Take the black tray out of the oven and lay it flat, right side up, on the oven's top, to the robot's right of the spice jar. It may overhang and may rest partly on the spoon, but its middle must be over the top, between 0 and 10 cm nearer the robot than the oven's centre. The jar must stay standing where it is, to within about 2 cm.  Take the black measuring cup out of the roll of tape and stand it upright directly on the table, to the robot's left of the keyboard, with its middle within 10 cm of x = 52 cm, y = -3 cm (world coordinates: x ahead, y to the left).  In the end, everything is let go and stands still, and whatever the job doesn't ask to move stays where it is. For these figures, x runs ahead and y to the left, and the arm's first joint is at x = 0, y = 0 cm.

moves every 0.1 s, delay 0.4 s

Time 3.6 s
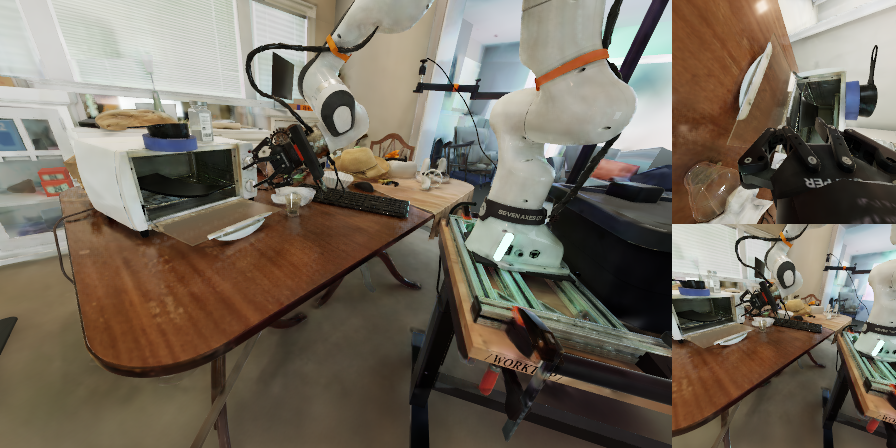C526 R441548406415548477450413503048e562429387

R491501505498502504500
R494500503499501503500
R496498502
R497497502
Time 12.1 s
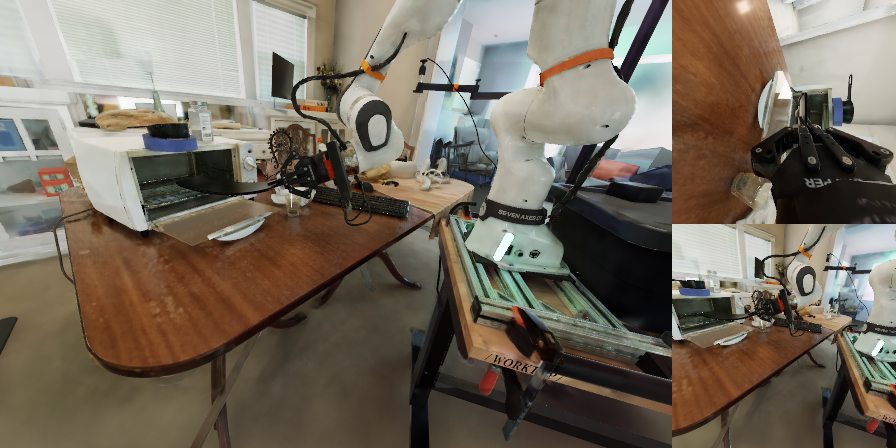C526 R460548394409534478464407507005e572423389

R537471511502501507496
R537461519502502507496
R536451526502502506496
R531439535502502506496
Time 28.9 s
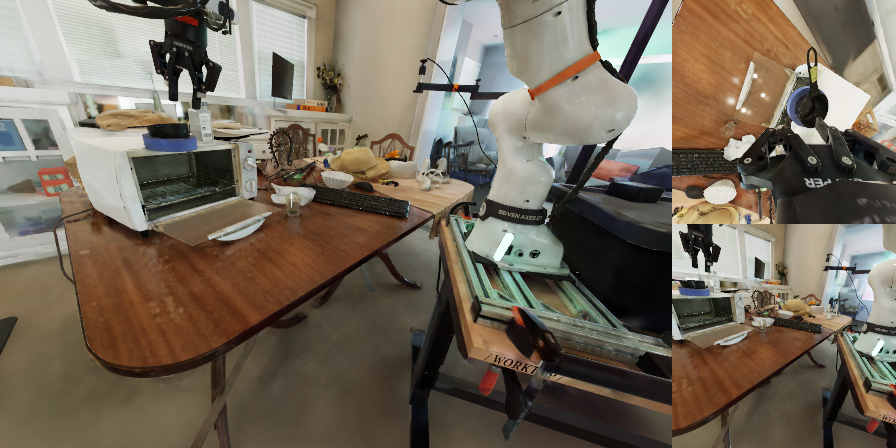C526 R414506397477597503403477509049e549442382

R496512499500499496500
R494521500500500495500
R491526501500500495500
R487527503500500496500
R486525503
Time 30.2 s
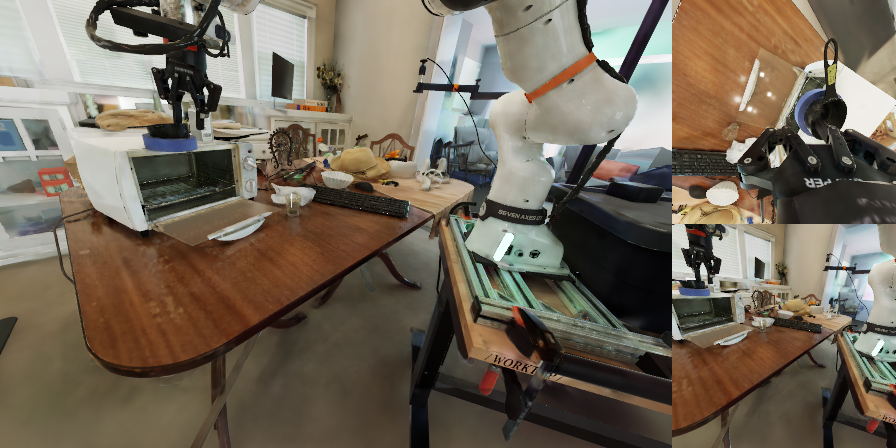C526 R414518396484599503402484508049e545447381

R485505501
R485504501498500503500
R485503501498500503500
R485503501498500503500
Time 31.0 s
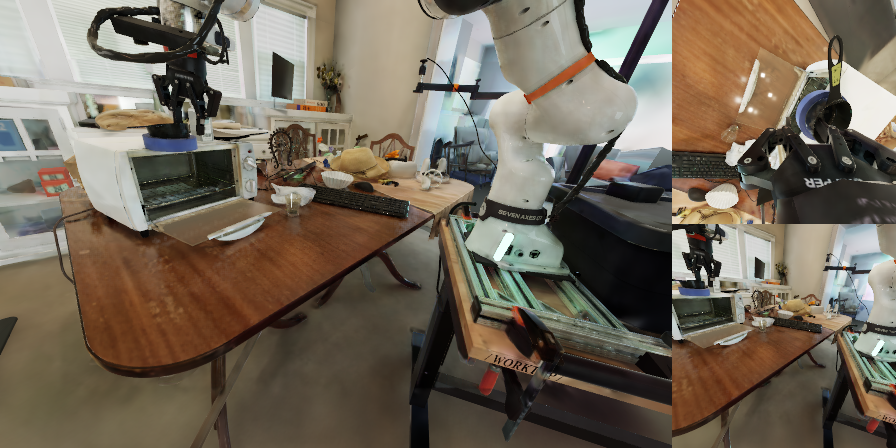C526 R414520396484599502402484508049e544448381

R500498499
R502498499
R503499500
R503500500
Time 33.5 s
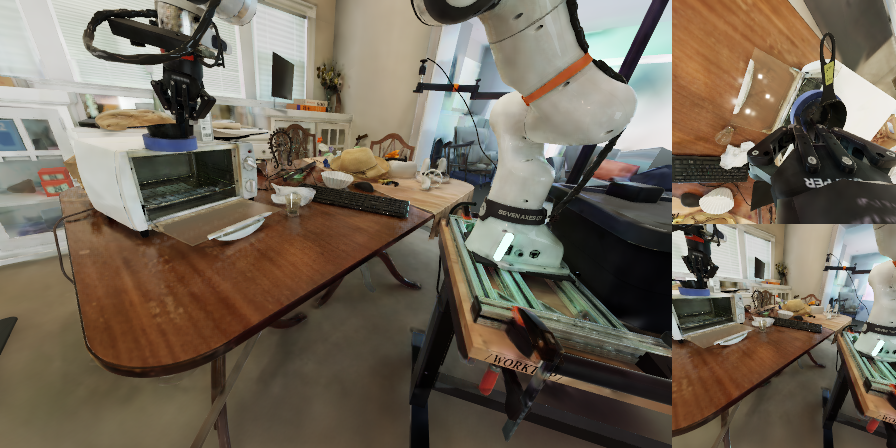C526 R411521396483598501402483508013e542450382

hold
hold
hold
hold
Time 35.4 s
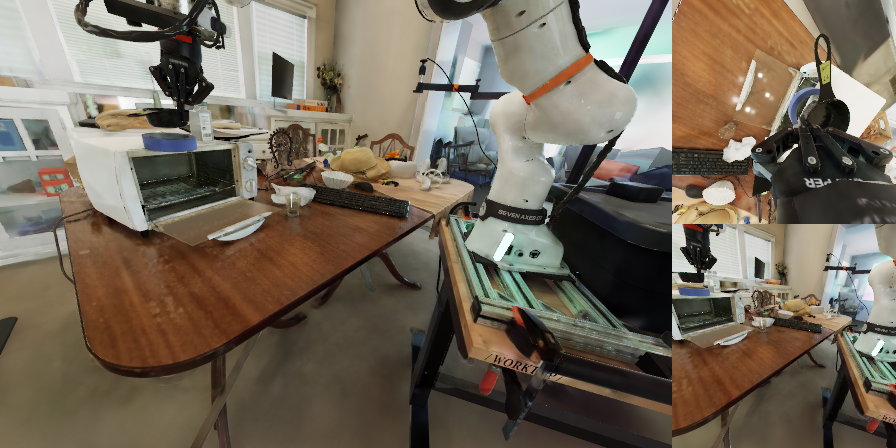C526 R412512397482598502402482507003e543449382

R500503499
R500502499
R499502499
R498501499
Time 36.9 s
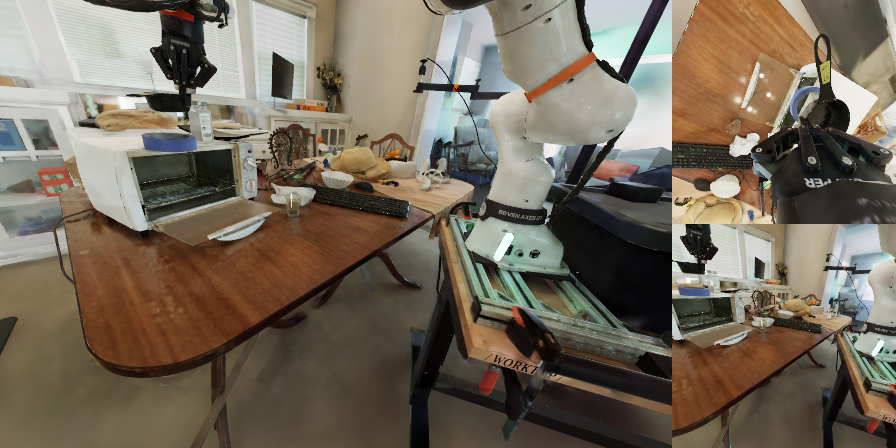C526 R414506396483599502402483508003e545446382

hold
hold
R514502503
R528505504
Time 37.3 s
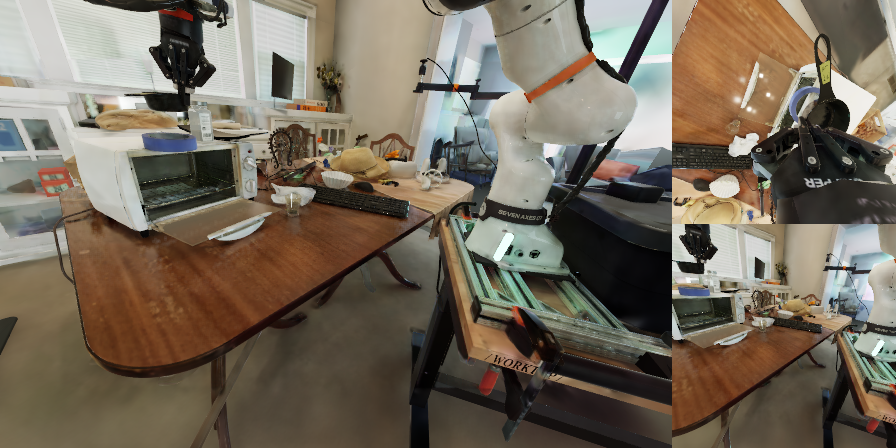C526 R414506396483598502402483508003e546445382

R542508504
R553508502
R561508500
R552505497
R554508497497499501497
R555511499497499501497
R559514501
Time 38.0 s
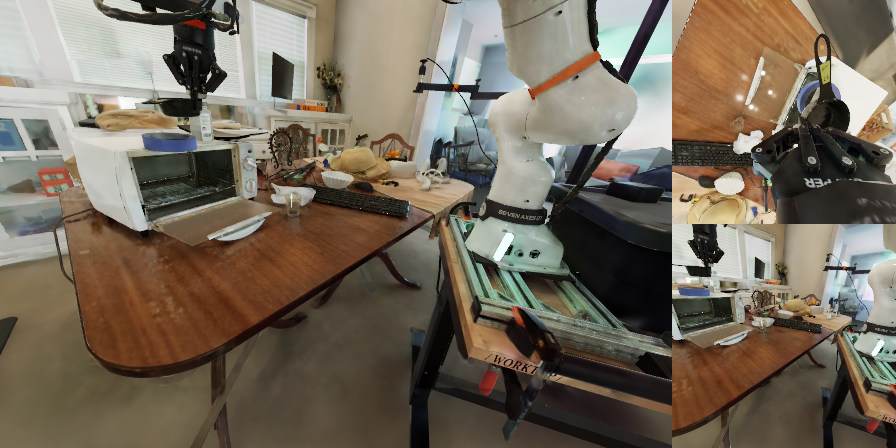C526 R420508399484599504402483509003e550440382

R560517504498500502497
R561519504498500503497
R560520505498501503497
R559522506498501503497
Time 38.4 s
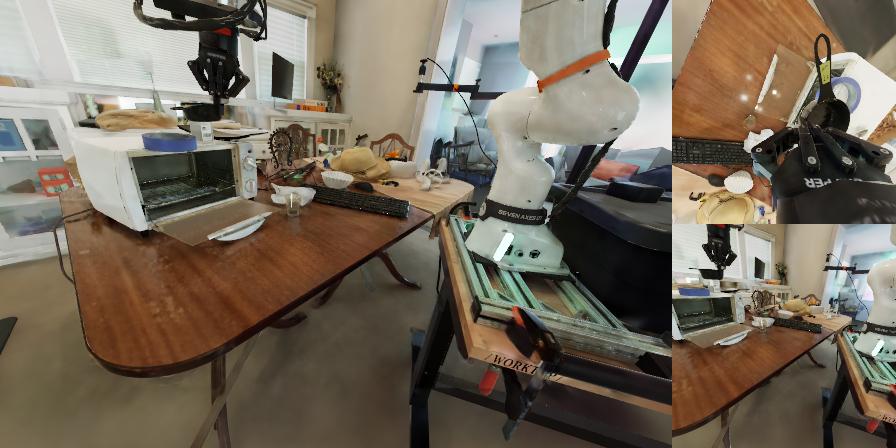C526 R432510400485599504402485509003e561431382

R557523506498502503497
R555524507498502503497
R542517503498501503497
R540517503498501503497
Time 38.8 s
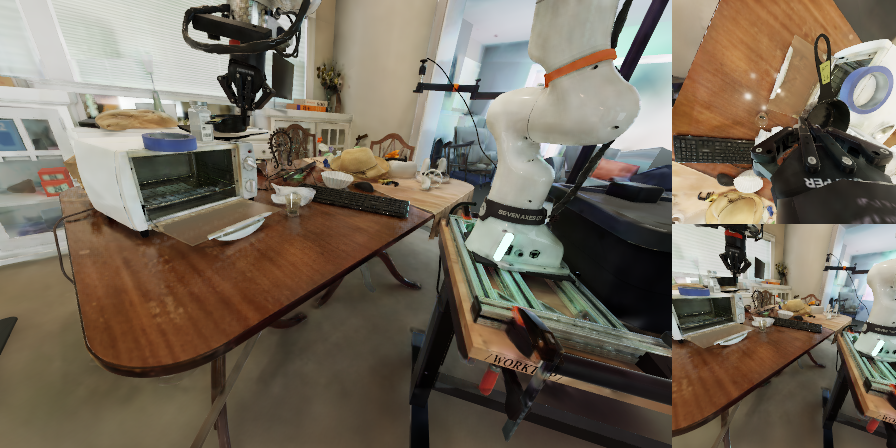C526 R445515405486599504402485511003e571424385

R540518505498502503497
R544522508498502503497
R536517505498502503497
R537517506498502504497
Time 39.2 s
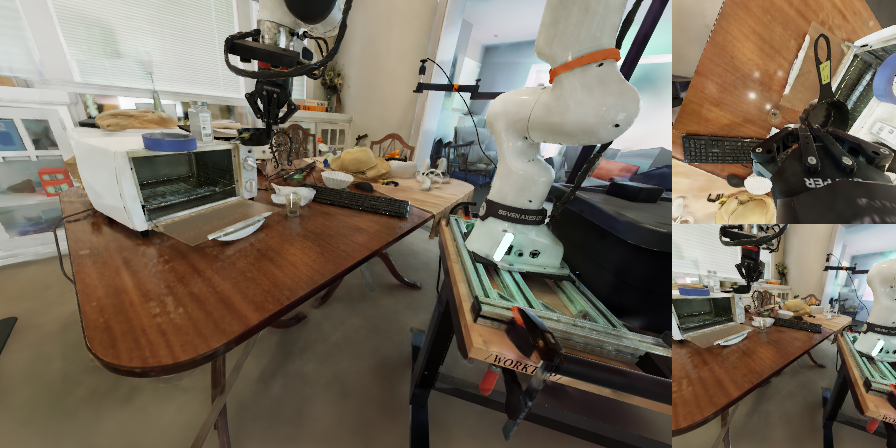C526 R458522409486599504402486513003e579420388

R538518507498502504497
R542521510499502504497
R535516507499502504497
R536516507498502504497
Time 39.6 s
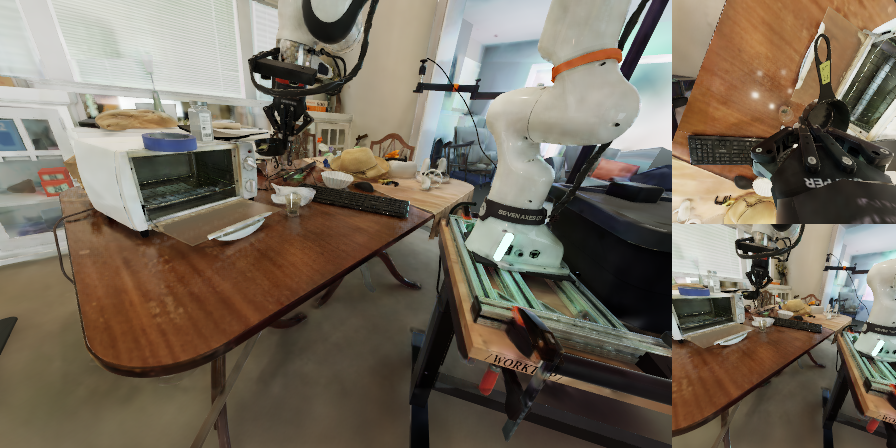C526 R467528413487599504402487516003e584418391

R537517507498502504497
R542520510498502503497
R534515506498502503497
R535516506498502504497
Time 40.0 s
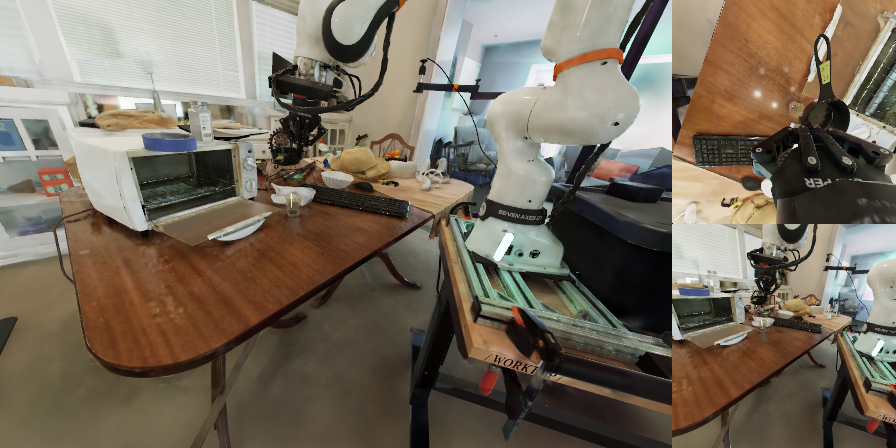C526 R476534417487599505403487518003e589417393

R535517507499502504497
R540521509499502504497
R532516506499502504497
R530520504498502504497
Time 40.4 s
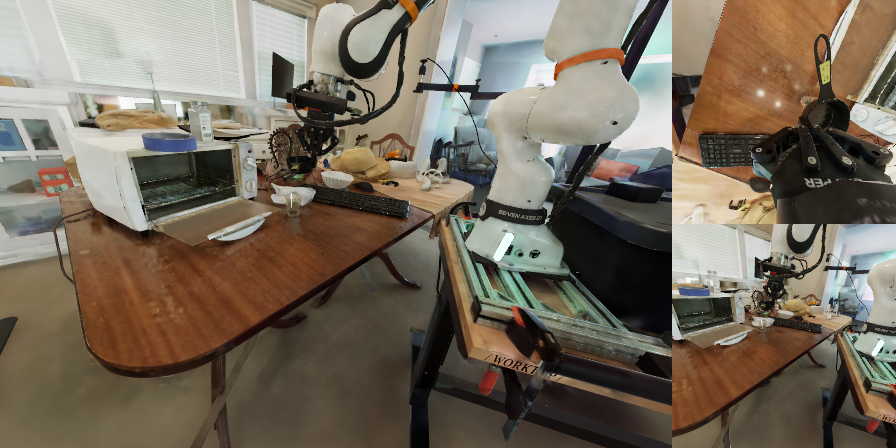C526 R485540421488599505403487521003e592416395

R528524503498502504497
R528528504498501504497
R524536503499501504497
R518542503499500504497
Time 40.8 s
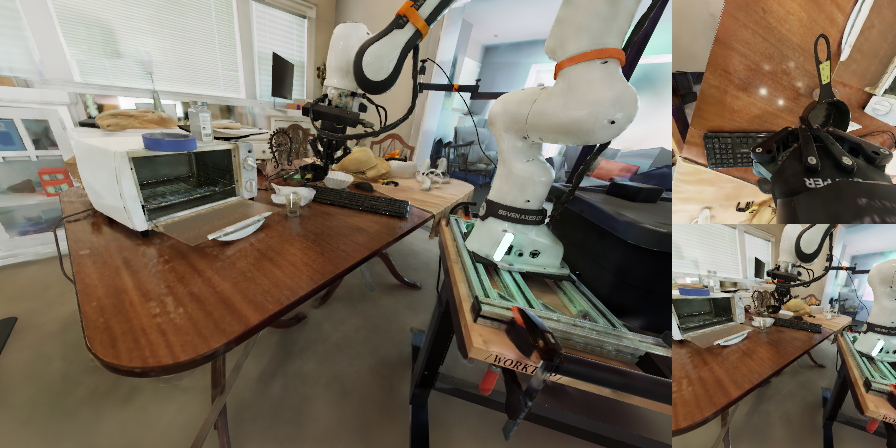C526 R494547425489599506403488523003e595416397

R513545502499499503497
R508535502
R504531502501498502497
R501527500502498502497
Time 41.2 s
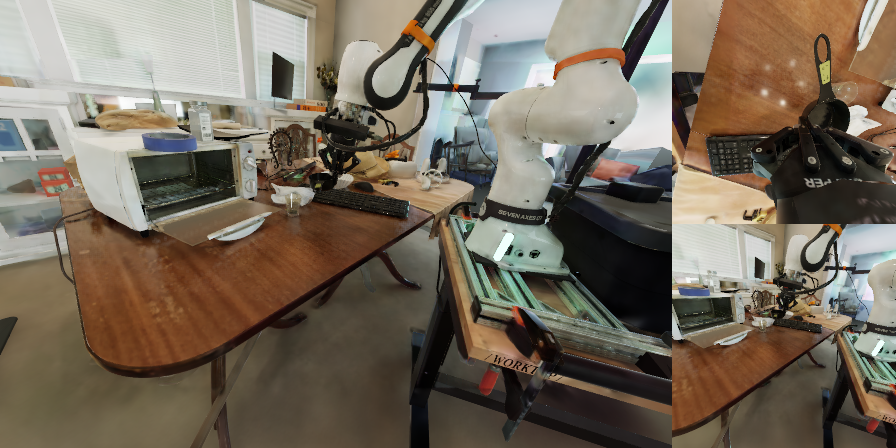C526 R501554427487599505404487526003e594416397

R500524499501498503497
R500522500502498502497
R500519503502498502497
R500515506502498502497
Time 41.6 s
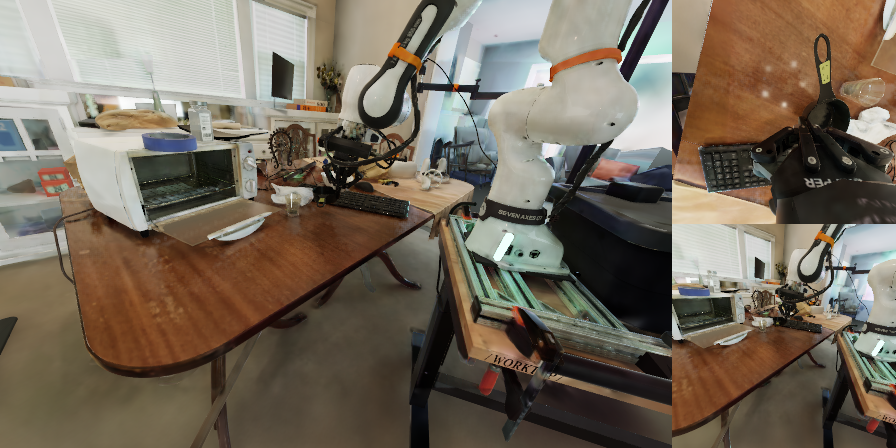C526 R503565428487599503405487527003e585418394

R500512507502498502497
R500510506502498502497
R500509506502498502497
R500509505501498502497
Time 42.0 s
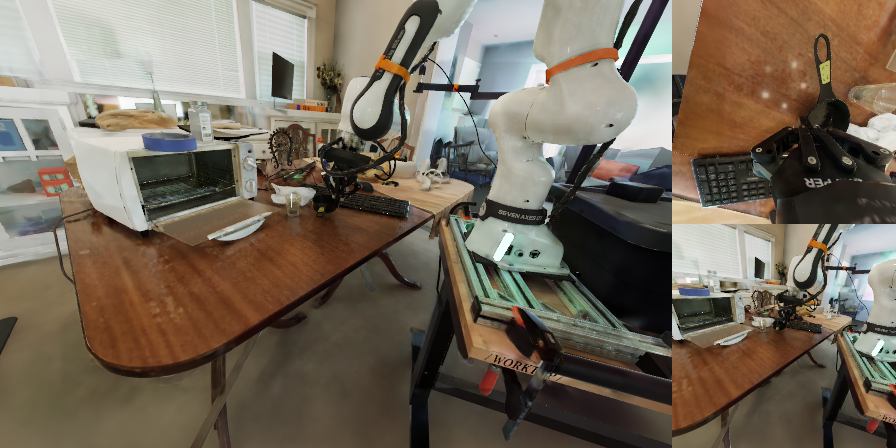C526 R503571426487599503405487527003e578420392

R501507505501498502497
R501504506502499502497
R502502505502499502497
R503502505e500500505
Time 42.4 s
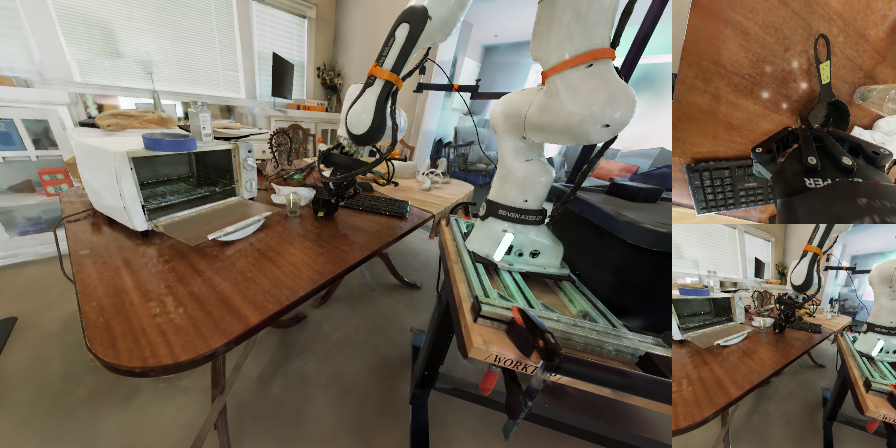C526 R503575426487599503405487527003e574422391

R503502504
R504502505
R505502504
R505501502
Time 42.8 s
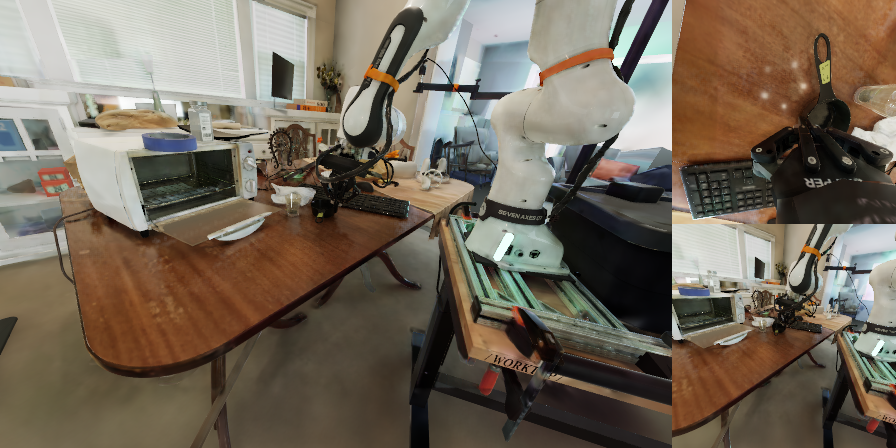C526 R503576426486599503405486527003e573423392

R505501501
R505501500
R505501500
R505501500
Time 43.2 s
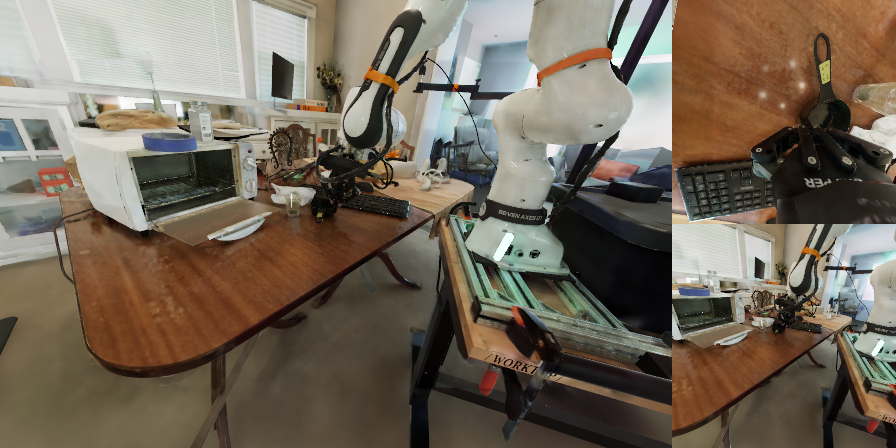C526 R502576427485599504405484526003e572423392

R505501499
R505501499
R505501499499500499532
R504501499499500499532
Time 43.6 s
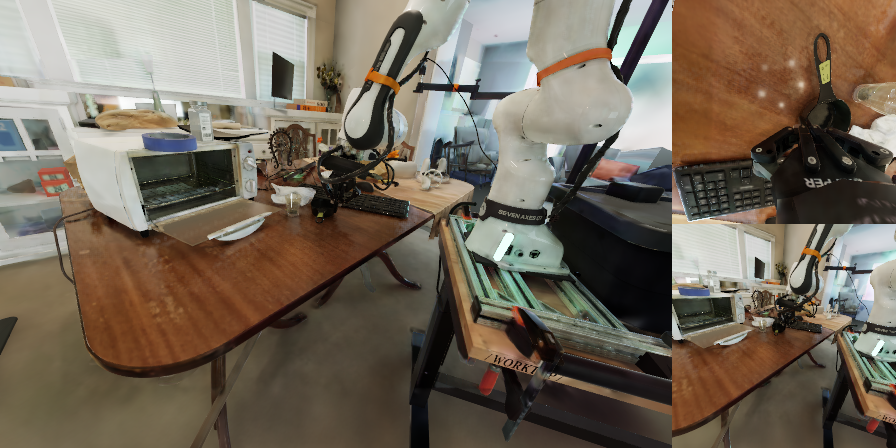C526 R502576428484599505405483526003e572423393

R504500499499500499532
R501499498499499500527
R496497498500499500518
R495496499500500501509
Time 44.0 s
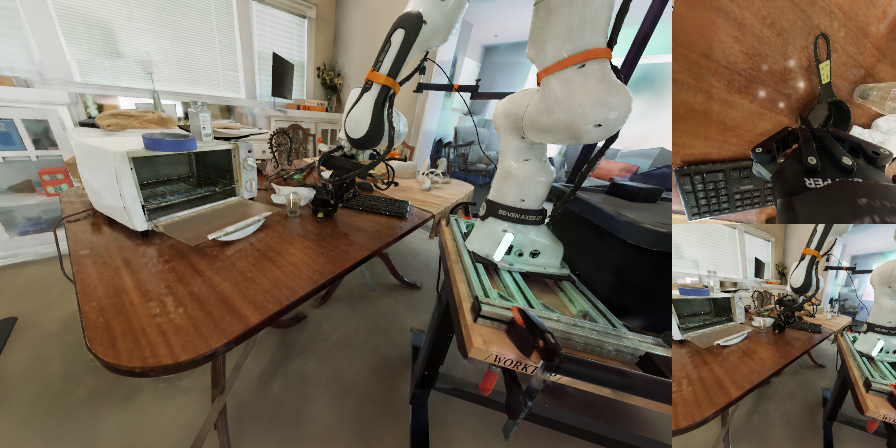C526 R503576428484599505405484526006e572423393

R495496499
R495496499
R495496499
R496497499
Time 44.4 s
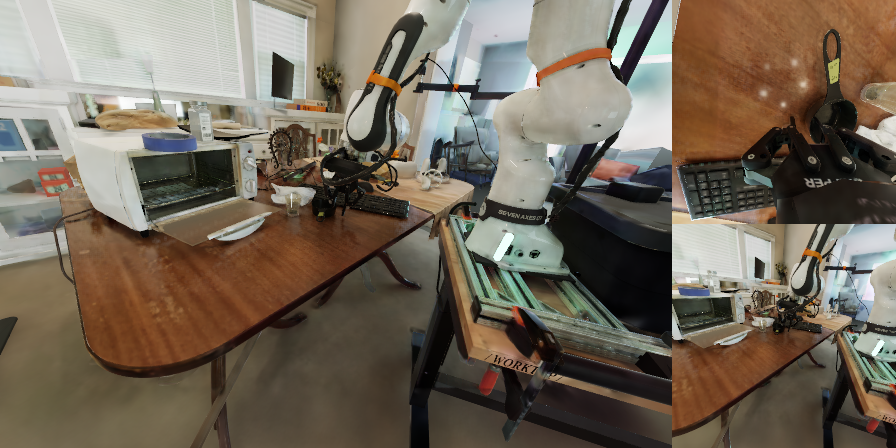C526 R505577428486599505404485525035e572423393

R498498499
hold
hold
R502490498
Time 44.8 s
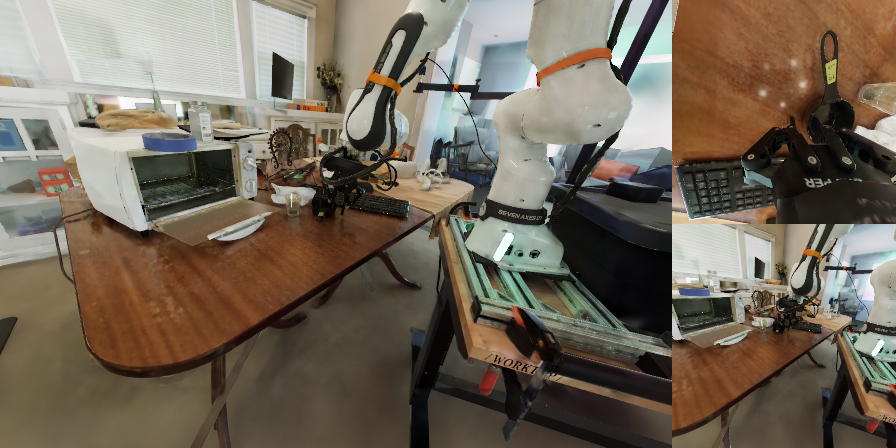C526 R504576428485599505404484524036e573423393

R504480499
R507464497
R512451495
R516443492
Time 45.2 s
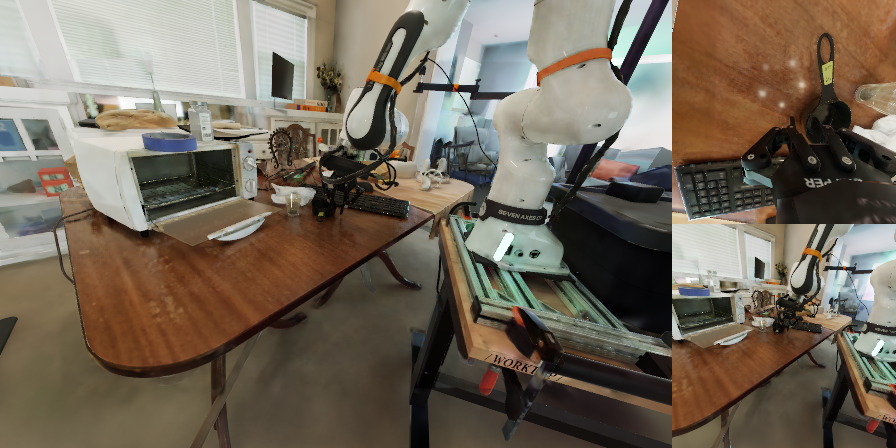C526 R503576428484599505405484525036e574422393

R518439490496500500500
R516455490496500501500
R512471492497500501500
R510488496
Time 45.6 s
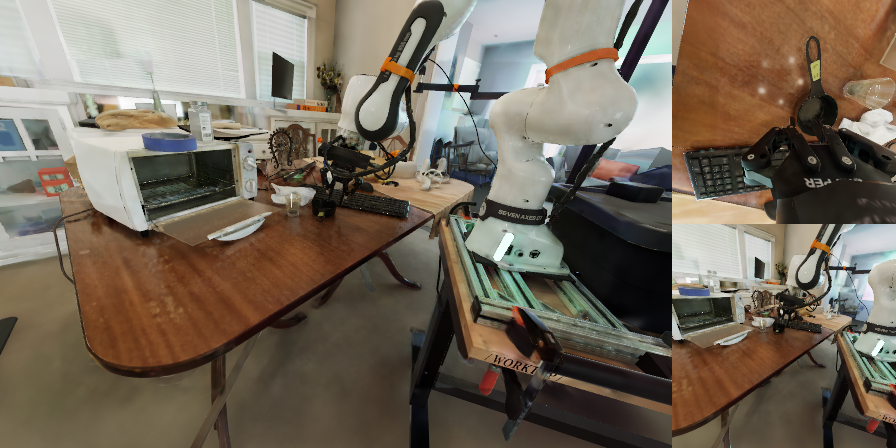C526 R502567429485599508404484524036e582419394

R509498499
R507502502
R506502504
R504501504
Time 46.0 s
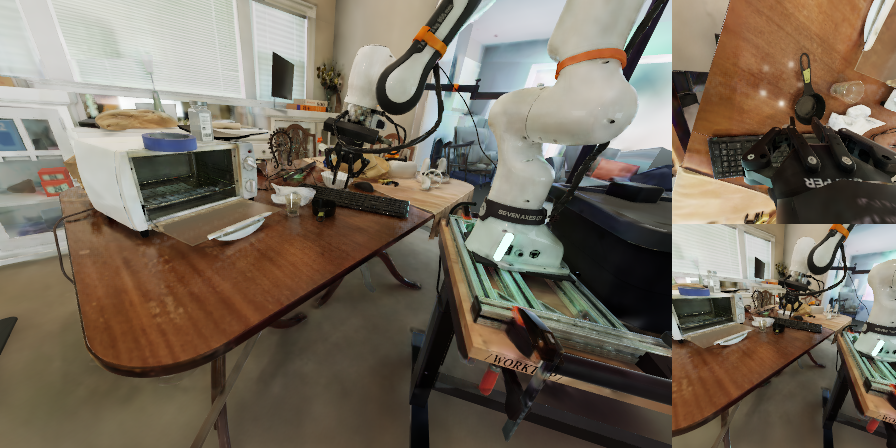C526 R505554426484599504405484525036e600415399

R502500503
hold
hold
hold
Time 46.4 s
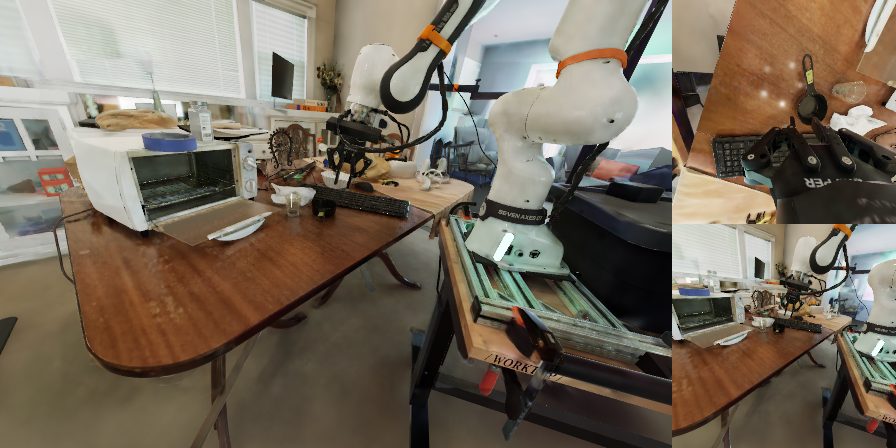C526 R506554426485599504404484525036e602415400

hold
hold
hold
hold
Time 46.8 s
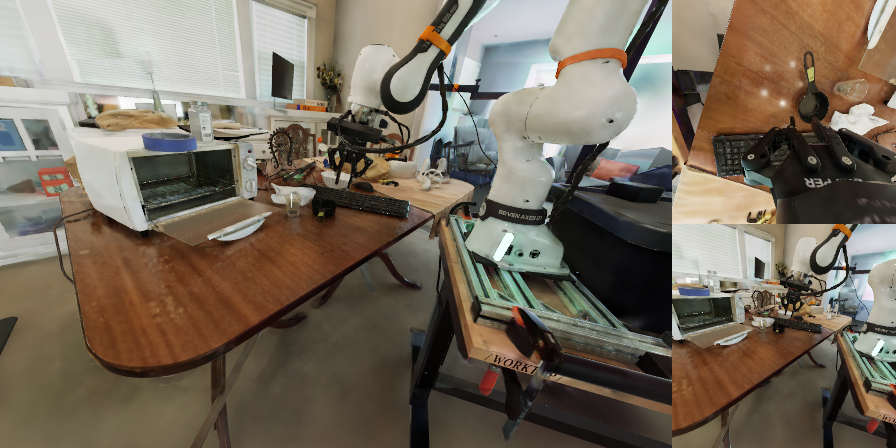C526 R507554427485599505404485525036e602415400

hold
hold
hold
hold
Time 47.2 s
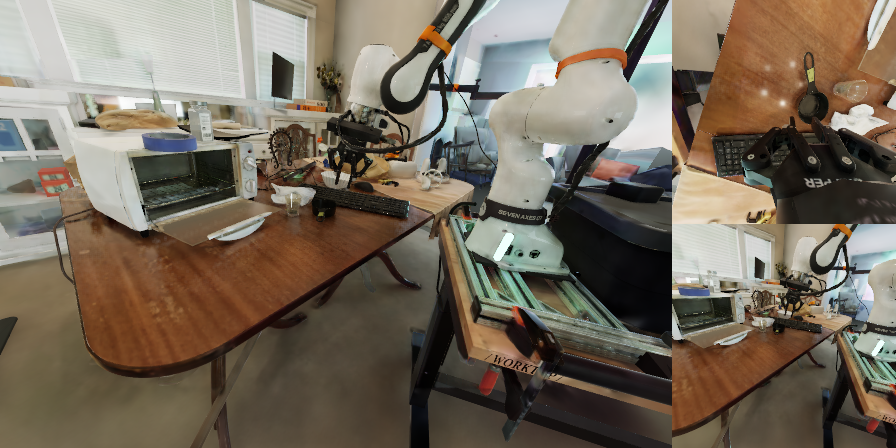C526 R507554427485599505404485525036e602415400

hold
hold
hold
hold
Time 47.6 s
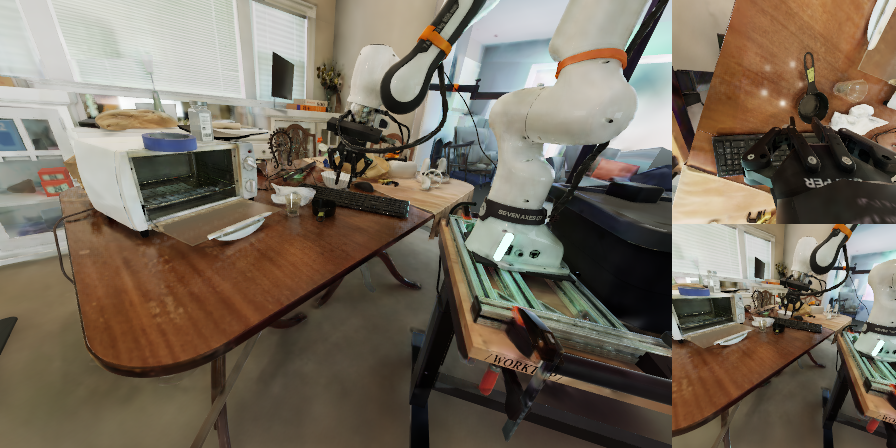C526 R507554427485599505404485525036e602415400

hold
hold
hold
hold
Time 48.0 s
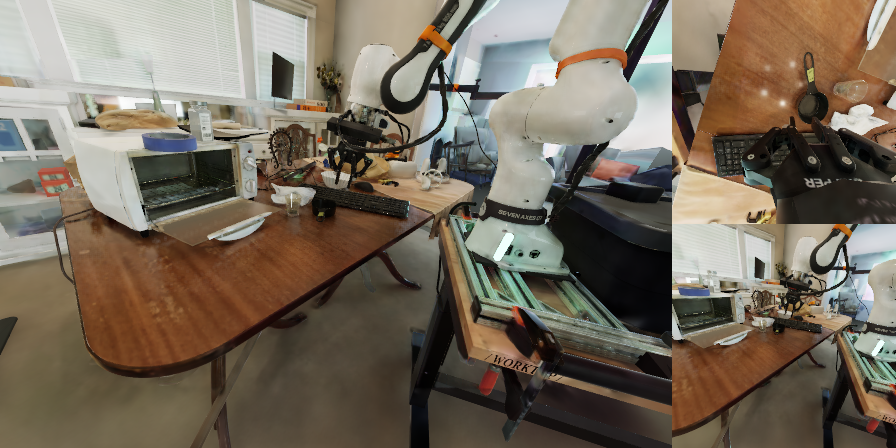C526 R507554427485599505404484525036e602415400

done
